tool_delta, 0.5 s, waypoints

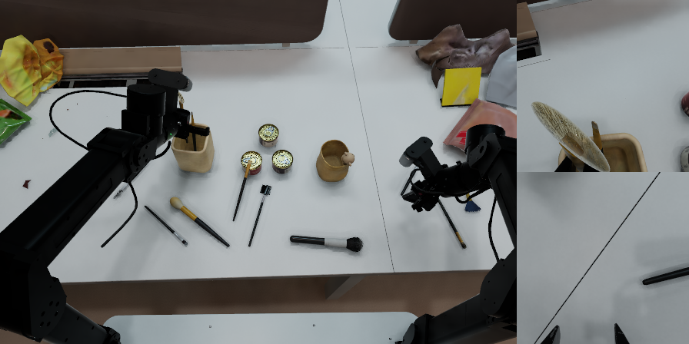R 334 756 329, -39 91 16, 75 21 63, 31. L -169 666 479, 19 63 75, 96 3 -26, 7. Camera 849, 0 89 45, 100 0 0

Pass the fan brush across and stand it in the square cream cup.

R445543490488484516501 L474507525499493502496
